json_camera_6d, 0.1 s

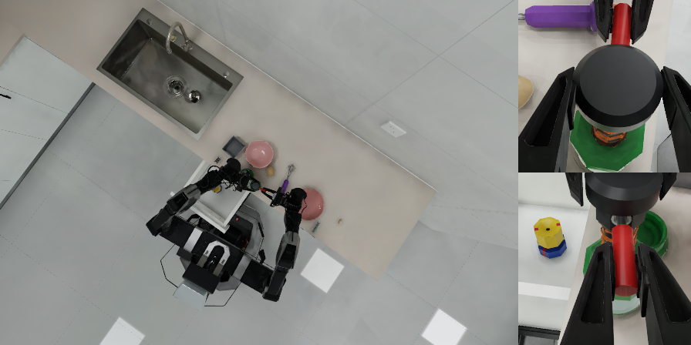R 23 90 1348, -85 -43 29, 46 -89 4, 10. L -19 67 1337, 83 37 42, -38 92 -6, 42. Camera 1478, 0 -6 -100
{"right": {"position": [0.023, 0.090, 1.348], "rotation": [-0.238, -0.170, -0.956, 0.462, -0.886, 0.042], "gripper": 0.010}, "left": {"position": [-0.019, 0.067, 1.337], "rotation": [0.410, 0.114, -0.905, -0.384, 0.922, -0.058], "gripper": 0.042}}

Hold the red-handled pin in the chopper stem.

{"right": {"position": [0.046, 0.098, 1.347], "rotation": [-0.231, -0.180, -0.956, 0.478, -0.877, 0.049], "gripper": 0.000}, "left": {"position": [-0.021, 0.062, 1.340], "rotation": [0.418, 0.111, -0.902, -0.369, 0.928, -0.057], "gripper": 0.000}}
